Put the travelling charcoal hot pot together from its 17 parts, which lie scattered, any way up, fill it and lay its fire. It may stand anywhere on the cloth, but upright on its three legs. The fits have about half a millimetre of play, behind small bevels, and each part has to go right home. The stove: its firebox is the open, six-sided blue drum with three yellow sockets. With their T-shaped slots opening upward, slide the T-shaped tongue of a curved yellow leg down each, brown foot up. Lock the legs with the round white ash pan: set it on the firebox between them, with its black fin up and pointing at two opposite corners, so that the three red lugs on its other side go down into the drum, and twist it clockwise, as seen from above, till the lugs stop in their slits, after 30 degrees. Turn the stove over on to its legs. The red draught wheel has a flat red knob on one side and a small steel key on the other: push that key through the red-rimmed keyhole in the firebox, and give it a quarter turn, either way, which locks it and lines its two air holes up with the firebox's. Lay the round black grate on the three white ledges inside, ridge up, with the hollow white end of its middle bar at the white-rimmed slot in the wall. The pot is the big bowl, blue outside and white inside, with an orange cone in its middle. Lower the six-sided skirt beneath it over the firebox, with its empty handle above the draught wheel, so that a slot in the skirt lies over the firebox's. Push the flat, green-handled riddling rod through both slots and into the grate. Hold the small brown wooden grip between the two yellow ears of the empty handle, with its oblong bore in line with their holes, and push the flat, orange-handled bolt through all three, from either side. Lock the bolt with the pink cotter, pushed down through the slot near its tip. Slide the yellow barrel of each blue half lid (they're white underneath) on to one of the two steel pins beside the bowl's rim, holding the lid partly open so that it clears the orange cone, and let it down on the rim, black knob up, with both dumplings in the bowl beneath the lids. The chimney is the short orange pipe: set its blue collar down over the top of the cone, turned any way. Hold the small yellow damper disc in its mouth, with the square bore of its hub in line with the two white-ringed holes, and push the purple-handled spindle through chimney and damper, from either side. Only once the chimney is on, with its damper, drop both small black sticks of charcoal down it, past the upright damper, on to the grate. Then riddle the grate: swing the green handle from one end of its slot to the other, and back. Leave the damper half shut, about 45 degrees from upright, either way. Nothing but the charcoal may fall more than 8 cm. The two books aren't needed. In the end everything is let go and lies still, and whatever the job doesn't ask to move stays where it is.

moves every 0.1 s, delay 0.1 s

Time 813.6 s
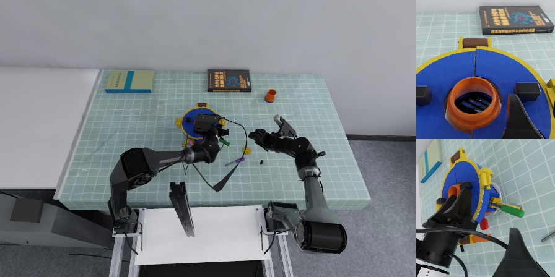C559 R546685364450565557571569484040 L506696391507547588600500492034

L499497495
L499497495
L499497495
L499497495
L499497495
L500497497
L500498499
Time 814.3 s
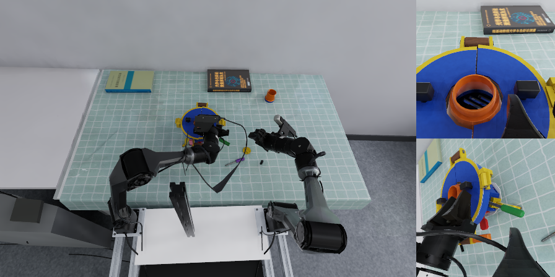C559 R546685364450565557571569484040 L506695390506547588600500493034

hold
hold
R501499503499502502531
R502497507499503503531
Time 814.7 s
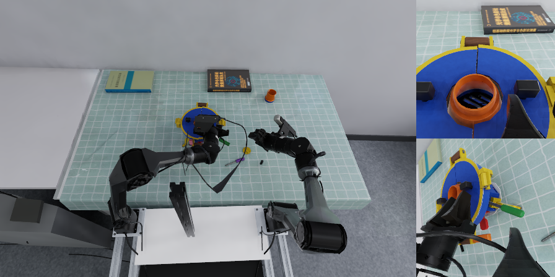C559 R546685364450565557571569484046 L506695389506547588600500493034

R504494516497507506518
R505492524495511510500
R509491532493515513500
R511490536492518515500
